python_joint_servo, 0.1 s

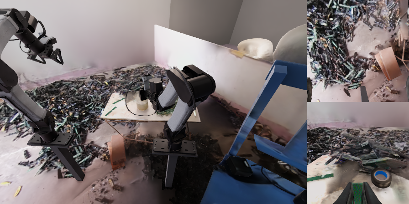R joints 31 74 13 50 -3 0, 298 -118 141, 81 56 -20, 57 -82 0, 11. L joints 13 77 98 -85 6 11, 273 351 305, 45 -1 -89, -1 -100 1, 98. Camera -396 -239 599, 78 6 -63, 8 -100 0
right.servo_j([0.549, 1.294, 0.220, 0.876, -0.055, -0.008])
right.gripper.move(0.011)
left.servo_j([0.220, 1.347, 1.703, -1.475, 0.109, 0.199])
left.gripper.move(0.098)

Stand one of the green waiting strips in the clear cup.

right.gripper.move(0.000)
left.servo_j([0.210, 1.345, 1.695, -1.472, 0.106, 0.192])
left.gripper.move(0.097)
